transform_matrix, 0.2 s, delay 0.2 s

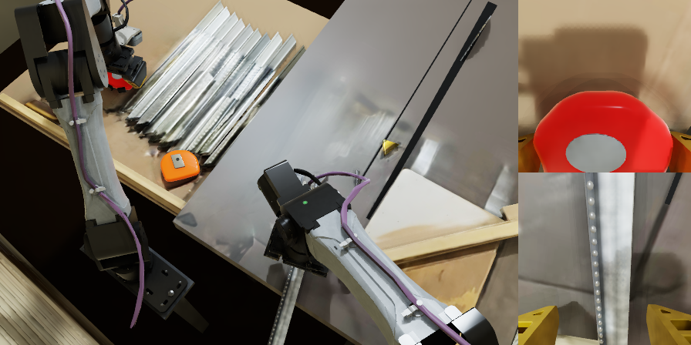R 182 81 35, 2 2 -100, 29 -96 -2, 54. L 297 649 -21, -3 -2 -100, 31 -95 1, 76. Camera -15 14 817, 33 25 -91, 59 -80 -1
right matrix: 0.956 0.294 0.019 0.182 0.293 -0.956 0.023 0.081 0.025 -0.017 -1.000 0.035; gripper: 0.054
left matrix: 0.950 0.310 -0.027 0.297 0.310 -0.951 -0.020 0.649 -0.032 0.010 -0.999 -0.021; gripper: 0.076

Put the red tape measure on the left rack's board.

right matrix: 0.957 0.290 -0.007 0.176 0.290 -0.957 -0.008 0.074 -0.009 0.006 -1.000 0.030; gripper: 0.053
left matrix: 0.953 0.303 -0.026 0.293 0.303 -0.953 0.000 0.655 -0.025 -0.008 -1.000 -0.033; gripper: 0.060
